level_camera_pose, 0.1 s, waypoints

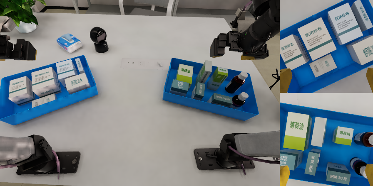R 317 308 382, 5 91 41, 99 0 -11, 93. L -404 299 354, -1 89 46, 100 0 3, 94. Camera 540, 1 82 58, 100 -1 0
R579577345505591541599500489093 L399575338499589546600500503094

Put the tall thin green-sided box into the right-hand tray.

R579577343501591541600500497094
